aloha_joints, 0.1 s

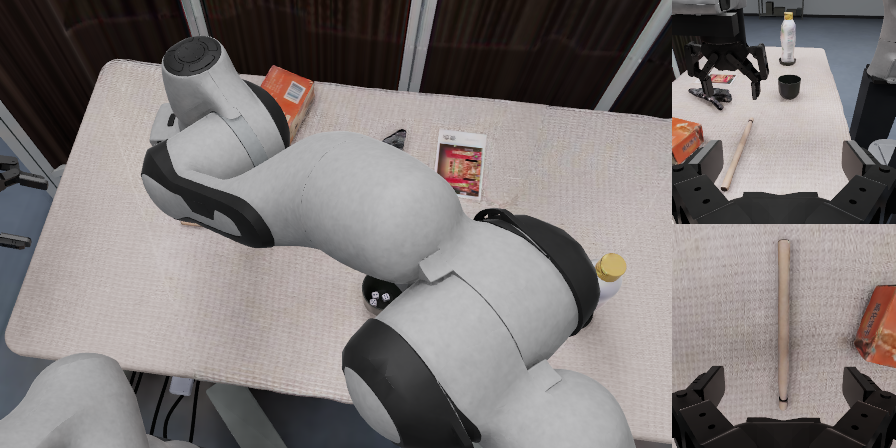R joints 44 31 5 -95 -3 126 -87, 446 261 149, 0 -1 -100, 100 6 0, 85. L joints -55 -43 111 -118 -12 86 83, 305 500 244, 14 -93 -34, -99 -15 1, 85. Camera -3 -6 1059, 42 9 -90, 21 -98 0
[-0.963, -0.747, 1.931, -2.067, -0.217, 1.500, 1.451, 0.99, 0.774, 0.547, 0.093, -1.665, -0.060, 2.207, -1.527, 1.00]

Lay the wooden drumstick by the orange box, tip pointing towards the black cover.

done
